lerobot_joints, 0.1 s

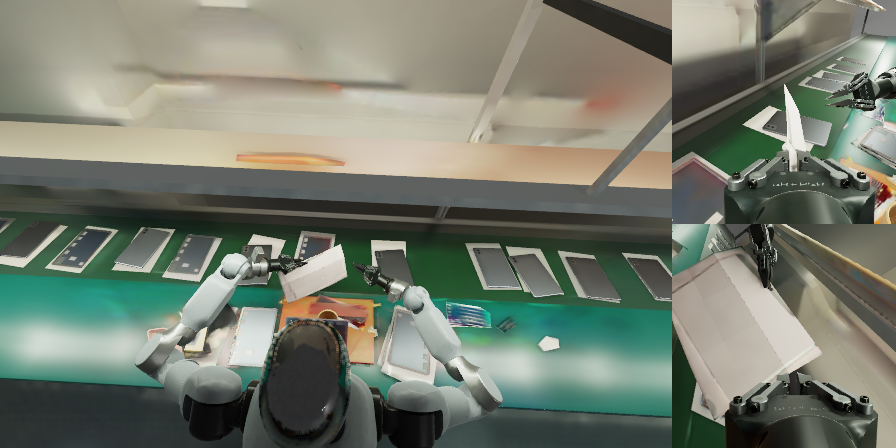R joints -43 43 -6 88 -4 28 -19, 588 -113 236, 57 81 -10, 50 -25 83, 10. L joints 37 -38 1 -93 -45 28 43, 572 101 259, 42 -82 -40, -87 -48 7, 9. Camera -111 -39 1274, 67 1 -74, 5 -100 2
{"right_j1.pos": -43.0, "right_j2.pos": 42.6, "right_j3.pos": -6.0, "right_j4.pos": 88.1, "right_j5.pos": -4.4, "right_j6.pos": 28.0, "right_j7.pos": -19.4, "right_grip.pos": 10, "left_j1.pos": 36.6, "left_j2.pos": -37.9, "left_j3.pos": 1.3, "left_j4.pos": -92.8, "left_j5.pos": -45.0, "left_j6.pos": 28.4, "left_j7.pos": 42.7, "left_grip.pos": 9}

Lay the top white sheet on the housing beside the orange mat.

{"right_j1.pos": -47.4, "right_j2.pos": 39.7, "right_j3.pos": -3.4, "right_j4.pos": 89.5, "right_j5.pos": 6.9, "right_j6.pos": 21.6, "right_j7.pos": -19.9, "right_grip.pos": 10, "left_j1.pos": 48.0, "left_j2.pos": -32.4, "left_j3.pos": -7.1, "left_j4.pos": -97.3, "left_j5.pos": -57.6, "left_j6.pos": 30.6, "left_j7.pos": 32.2, "left_grip.pos": 0}
